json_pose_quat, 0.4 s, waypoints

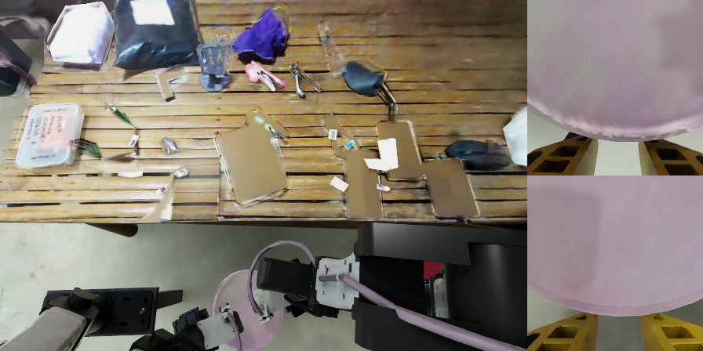R 22 -52 358, -12 24 -96, 92 39 -2, 26. L -49 126 362, 12 -19 -97, -92 -40 -4, 26. Camera 49 1 1037, 37 -2 -93, -3 -100 1
{"right": {"position": [0.022, -0.052, 0.358], "rotation": [0.117, -0.548, -0.826, -0.065], "gripper": 0.026}, "left": {"position": [-0.049, 0.126, 0.362], "rotation": [0.044, 0.829, -0.548, 0.103], "gripper": 0.026}}

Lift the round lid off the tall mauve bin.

{"right": {"position": [0.020, -0.041, 0.475], "rotation": [0.140, -0.540, -0.826, -0.086], "gripper": 0.025}, "left": {"position": [-0.049, 0.114, 0.474], "rotation": [0.071, 0.830, -0.540, 0.118], "gripper": 0.025}}
